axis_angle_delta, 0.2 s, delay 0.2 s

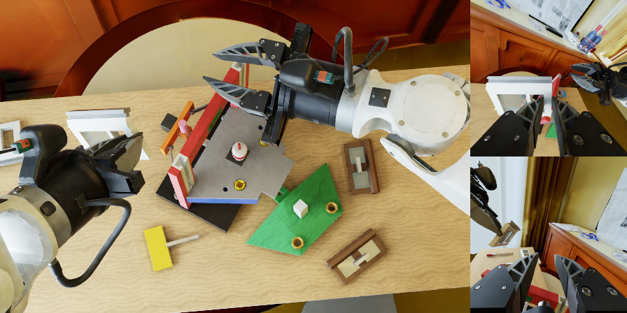R 430 -8 372, 43 88 -20, 90 -40 19, 28. L 349 108 372, 63 -53 -57, -26 -83 49, 12. Camera 110 14 1064, 29 -4 -96, -12 -99 0

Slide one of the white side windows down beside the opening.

right position: 1.4 2.4 3.1; rotation: 0.48 -0.72 0.50 2.9; gripper: 2.7
left position: 6.7 -5.2 6.3; rotation: -0.64 -0.74 0.21 27.6; gripper: 0.0
